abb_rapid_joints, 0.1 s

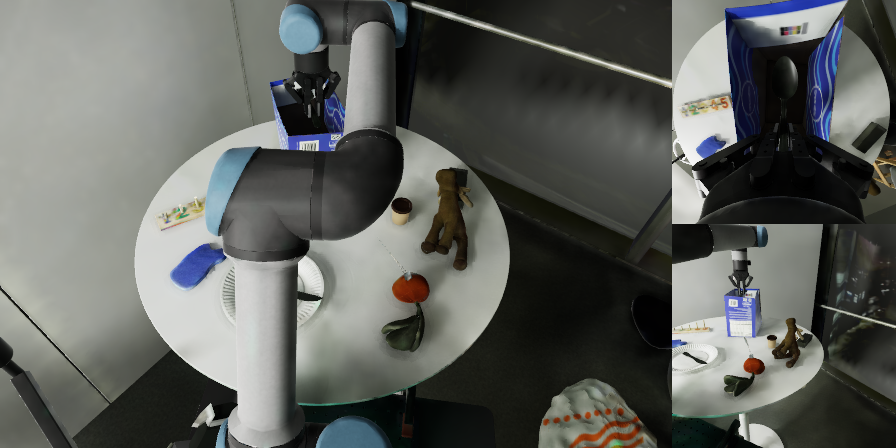R joints -174 -58 51 -83 -90 -21, 697 204 243, -1 0 -100, 44 -90 -1, 13. Camera -202 -4 870, 66 11 -75, 17 -99 0
MoveAbsJ [-174.3,-57.7,51.0,-82.6,-89.9,-20.7], vmax, fine, tool0;
g_MoveTo 12.9;

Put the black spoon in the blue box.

MoveAbsJ [-174.3,-58.6,55.3,-86.3,-90.0,-20.5], vmax, fine, tool0;
g_MoveTo 0.0;
